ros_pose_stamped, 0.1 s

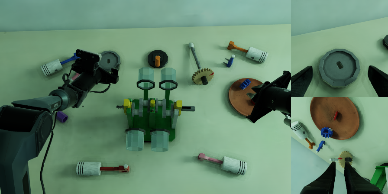R 371 -302 144, 57 20 -80, -68 65 -32, 16. L 550 161 42, 81 -31 -50, -35 -94 1, 99. Camera 18 12 855, 44 0 -90, -2 -100 -1
right_pose: {position: {x: 0.3709, y: -0.3025, z: 0.1444}, orientation: {x: -0.414, y: 0.853, z: -0.038, w: 0.314}}
right_gripper: {position: 0.0156}
left_pose: {position: {x: 0.5501, y: 0.1608, z: 0.0415}, orientation: {x: 0.853, y: -0.152, z: 0.491, w: 0.093}}
left_gripper: {position: 0.0988}

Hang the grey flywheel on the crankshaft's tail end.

right_pose: {position: {x: 0.3766, y: -0.3290, z: 0.1181}, orientation: {x: -0.336, y: 0.897, z: 0.009, w: 0.287}}
right_gripper: {position: 0.0155}
left_pose: {position: {x: 0.5494, y: 0.1629, z: 0.0387}, orientation: {x: 0.855, y: -0.153, z: 0.487, w: 0.090}}
left_gripper: {position: 0.0997}
